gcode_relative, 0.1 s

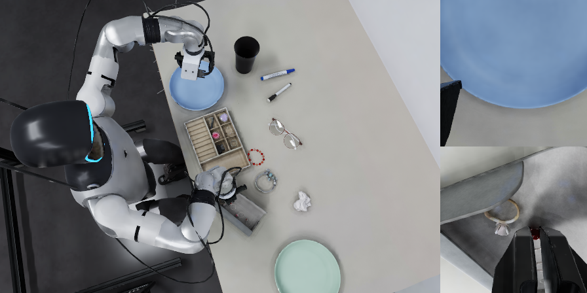R 287 -163 14, 9 -33 -94, 96 27 0, 5. L 290 268 113, -1 1 -100, -91 41 1, 83. Camera 241 -213 913, 7 25 -97, 97 -26 0

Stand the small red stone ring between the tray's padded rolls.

T1 G91 G1 X0.0 Y0.2 Z10.5 A0.0 B0.0 C0.0 S0.0
T2 G91 G1 X0.0 Y0.0 Z0.0 A0.0 B0.0 C0.0 S83.0
